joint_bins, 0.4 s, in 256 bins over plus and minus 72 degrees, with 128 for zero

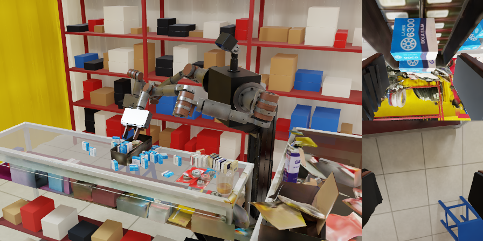R joints -62 44 97 -118 56 126 -8, 460 -446 14, 25 2 -97, 62 -77 14, 72. L joints -15 106 26 -49 -84 98 63, 578 99 110, 47 50 -73, -70 71 3, 51. Camera 896 1742 801, -32 -88 -34, -94 34 0

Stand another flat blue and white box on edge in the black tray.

128 128 128 128 128 128 128 255 126 126 124 134 121 133 137 176
